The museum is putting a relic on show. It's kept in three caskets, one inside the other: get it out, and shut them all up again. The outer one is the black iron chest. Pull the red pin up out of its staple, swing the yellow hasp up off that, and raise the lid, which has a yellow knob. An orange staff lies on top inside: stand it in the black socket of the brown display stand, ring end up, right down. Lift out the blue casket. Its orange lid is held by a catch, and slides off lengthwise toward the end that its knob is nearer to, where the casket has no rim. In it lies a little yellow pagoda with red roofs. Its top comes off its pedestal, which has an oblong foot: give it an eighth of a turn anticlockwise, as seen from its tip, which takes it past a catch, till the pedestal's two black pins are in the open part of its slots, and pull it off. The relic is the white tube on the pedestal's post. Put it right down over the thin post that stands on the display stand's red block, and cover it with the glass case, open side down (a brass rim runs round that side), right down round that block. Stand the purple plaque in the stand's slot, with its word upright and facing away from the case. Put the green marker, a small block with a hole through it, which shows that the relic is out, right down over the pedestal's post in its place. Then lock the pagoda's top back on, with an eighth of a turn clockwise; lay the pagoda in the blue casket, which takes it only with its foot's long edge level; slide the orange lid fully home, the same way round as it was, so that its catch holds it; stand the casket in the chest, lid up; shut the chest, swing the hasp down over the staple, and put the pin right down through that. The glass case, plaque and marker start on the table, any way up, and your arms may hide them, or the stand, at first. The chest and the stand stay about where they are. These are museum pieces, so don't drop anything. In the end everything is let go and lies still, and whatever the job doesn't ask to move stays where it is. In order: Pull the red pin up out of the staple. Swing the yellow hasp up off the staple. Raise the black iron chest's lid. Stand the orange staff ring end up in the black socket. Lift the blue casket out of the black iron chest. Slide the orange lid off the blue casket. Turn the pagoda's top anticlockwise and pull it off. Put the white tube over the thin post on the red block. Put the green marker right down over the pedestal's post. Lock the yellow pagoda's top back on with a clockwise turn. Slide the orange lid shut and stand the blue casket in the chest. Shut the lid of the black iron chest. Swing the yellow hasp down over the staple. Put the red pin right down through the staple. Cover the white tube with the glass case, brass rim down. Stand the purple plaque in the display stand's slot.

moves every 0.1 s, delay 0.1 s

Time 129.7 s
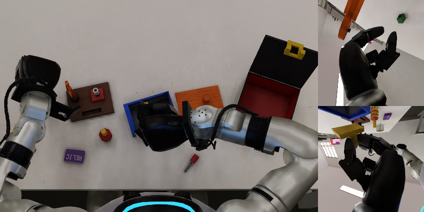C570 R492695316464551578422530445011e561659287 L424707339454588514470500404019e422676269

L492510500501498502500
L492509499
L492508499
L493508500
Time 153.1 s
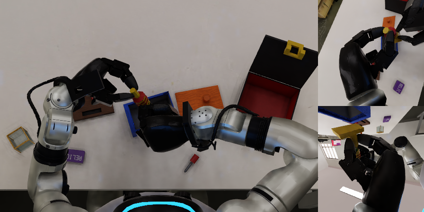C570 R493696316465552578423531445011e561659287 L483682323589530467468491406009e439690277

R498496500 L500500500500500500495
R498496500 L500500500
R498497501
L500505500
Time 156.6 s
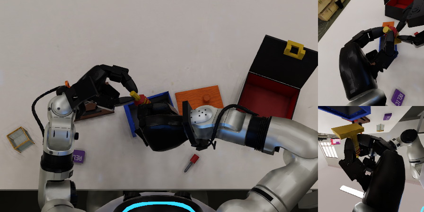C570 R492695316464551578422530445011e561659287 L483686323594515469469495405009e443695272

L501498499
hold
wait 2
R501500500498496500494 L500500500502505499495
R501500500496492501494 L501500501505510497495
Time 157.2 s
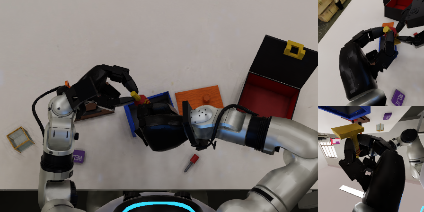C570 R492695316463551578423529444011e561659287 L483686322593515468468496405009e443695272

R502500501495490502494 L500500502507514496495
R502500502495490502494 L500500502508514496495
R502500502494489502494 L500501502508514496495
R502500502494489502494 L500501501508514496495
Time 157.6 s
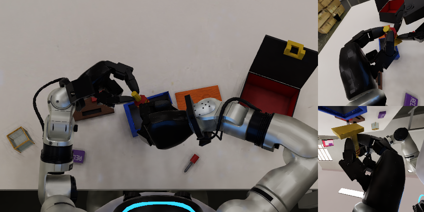C570 R492694316453553570429523434011e560659287 L484685323588514454453505412009e443694275

R503500502494490502494 L501501501508515496495
R503501502494490502494 L501500501508515496496
R502501502494490502494 L500501501508515496496
R502501503494490502494 L500501501508514495496
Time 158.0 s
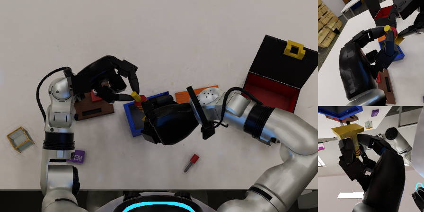C570 R492694316442556559438515423011e559658289 L484685323579516441439516422008e445691279

R502501502496494501494 L500501500505509497496
R502500502 L500500500502504498496
R502499502
R502499502
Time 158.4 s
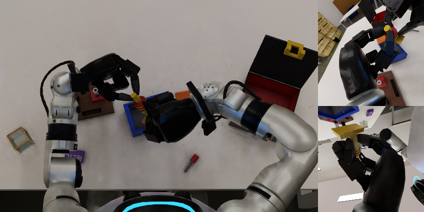C570 R492695316436557551443511418011e557659290 L484686323573517434432522430008e446689282

R502499503
R502499503
R501500502
R501500502
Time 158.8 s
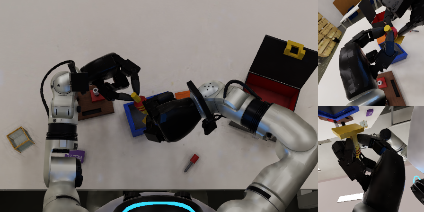C570 R493694316436558551444511418011e557659290 L484685323573517434432522430008e446689283

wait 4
L500500500500500500523
L500500500500500500523
L500500500501500500515
R499499498 L500500501501500500512
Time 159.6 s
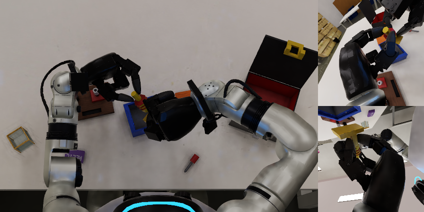C570 R493695317438558552443511419011e557658290 L484685323573516433432522431015e446689283

R499499498 L500500501500499500509
L500500501500499500507
R499499498 L500500500500499500506
R499499498 L500501500500500500506
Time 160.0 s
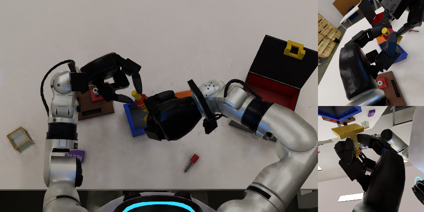C570 R493695317438558553442511419011e557658290 L484685323573517433431523431019e446689283

L500501500500500500506
L499500499499495504505
L499499498498489509505
L500498497497486512505
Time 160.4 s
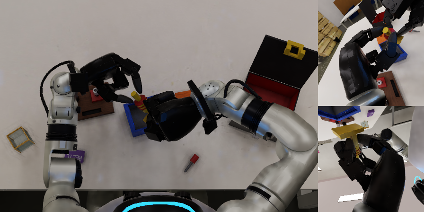C570 R493695317437558552443511419011e557658290 L484685323575517436434522428020e446690282

L502500497497485515505
L501501498497485515505
L500501499498485515505
L499502499498484515505
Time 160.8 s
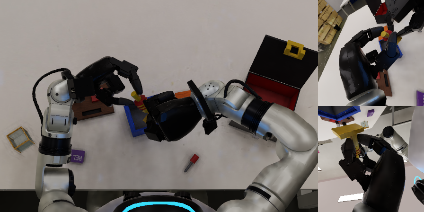C570 R493695317437558552443511419011e557658290 L484683321581525448444510418020e442691277

L498502500498483515505
L498503501498488511478
L497504502499493506478
L497504502500496504488
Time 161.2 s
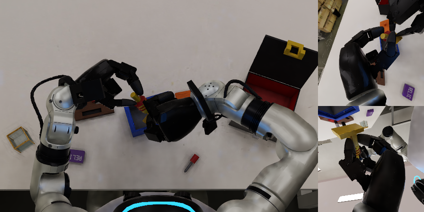C570 R493694316436558551444511418011e557658290 L485683321584534458455502411013e440691276

R501501502 L496504502501497503493
R501501502 L496504503500498503494
L496504503500498503494
L496504503500498502494
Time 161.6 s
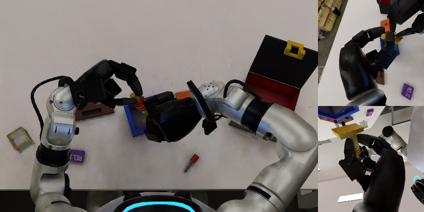C570 R493694316437558551444511418011e557658290 L485683321585535459456502410011e440691276

L497503502
L498502501
L498502501
L499501501
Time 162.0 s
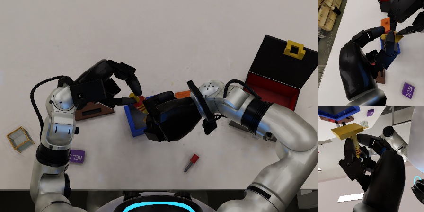C570 R493694317437558552443511418011e557658290 L485683321584536460457501410011e440691276

L499501500502505499494
L499501500505510498494
L500500500507514496494
L501498499508515495494
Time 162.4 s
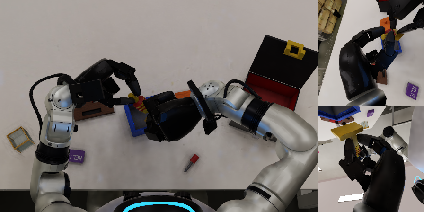C570 R493695317437558552443511419011e557658290 L484684321582538456452504413011e440691276

L502497499508516494494
L502496498508517493494
L503495497508518493494
L503494497508518492494
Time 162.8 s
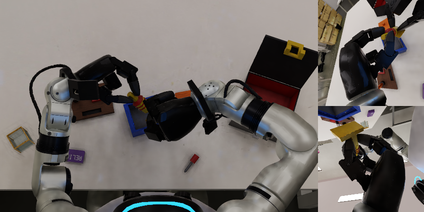C570 R493695317437558552443511419011e557658290 L483685322575540447438513422011e441690278

L503494497505512493494
L503494497503507494494
L503493496502504496494
L503493497501503496494
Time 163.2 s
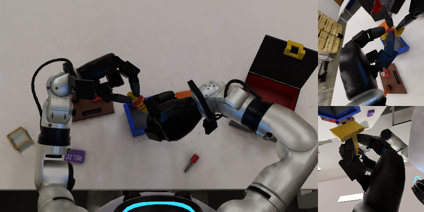C570 R493695317437558552443511419011e557658290 L483686322570540441431519430010e442689281

L504493497501503496494
L504493497501503496494
L503493497501503497494
L503495498501502498494
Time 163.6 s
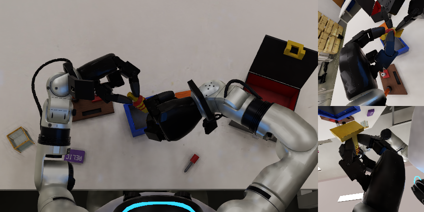C570 R493694317437557552443511419011e557658290 L483685322570539440430520431010e442689281

L502496499
L502497500
L501498500
hold
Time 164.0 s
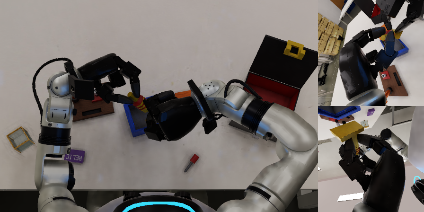C570 R493694317437557552443511419011e557658290 L484684321570539440430521432009e442689281

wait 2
L500500500500500500524
L500500500500500500524
L500500500500500500517
L500501501500499500513
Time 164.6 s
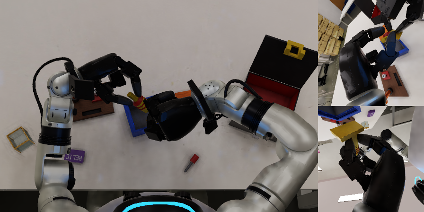C570 R493695317438558552443511419011e557658290 L484684321570539439429521432016e442689281

L500501501500499500509
L500501500500500500507
L500501500500500500506
L499501500500500500506
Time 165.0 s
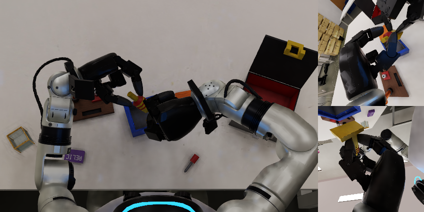C570 R493695317437558552443511419011e557658290 L484684321570539440430522432021e442689281

L499501500500500500506
L491496508499500500506
L482491516499500500505
L478490514499495501513
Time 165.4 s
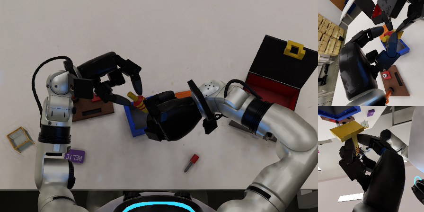C570 R493694317437558552443511419011e557658290 L483683323569539440429521433022e442688281

L478493507499490502513
L482497497498485504523
L485498493498482505521
R498491507505505503494 L487499490498481506528
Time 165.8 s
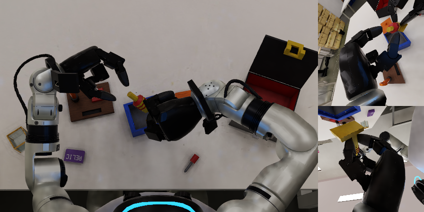C570 R493694317437558552443511419011e558658290 L475681324575540448438517424033e438686280

R496482515510510506494 L487499491499480506523
R493475520512515509494 L485500492499480507529
R491473521511517511494 L484502492499479508524
R491474519509518512494 L483502493499478509529
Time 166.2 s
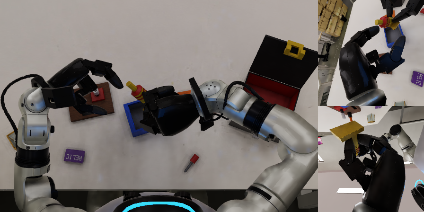C570 R492690322441548565433515428011e558658289 L471681320583543463454512412055e433689271

R492474519508518512494 L483502493499477509524
R494474518506519512494 L482502494499477509528
R495474518505519513494 L481503493498477508523
R496475515503519513494 L480503493498477508517
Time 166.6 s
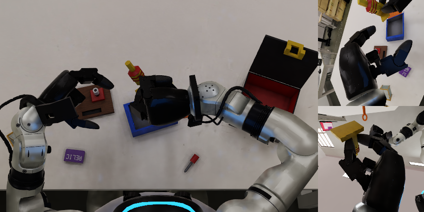C570 R489682328452535580417511446011e559660289 L467682316585548481475506403078e430690264

R498476515502519513494 L480503493499477508511
R500477514500519513494 L485502497500483507508
R501479513499519514494 L489501501500490504507
R503480512498519513494 L491501504500494503506
